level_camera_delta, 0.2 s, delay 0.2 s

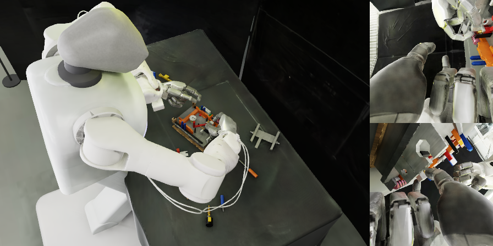R 124 1152 883, -46 67 58, -78 1 -63, 20, tips -47 -81 197, -44 -107 196, -27 -77 97, -8 -80 92, 11 -86 81. L 59 1067 930, 81 11 -58, 40 61 68, 27, tips -48 75 195, -48 111 195, -27 78 98, -5 79 94, 13 85 84. Camera 1223, 1 80 61, 100 -1 0

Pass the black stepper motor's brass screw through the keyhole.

R507478462496504498504t500500500i500501500 L500500500500500500502t500501500i500499500
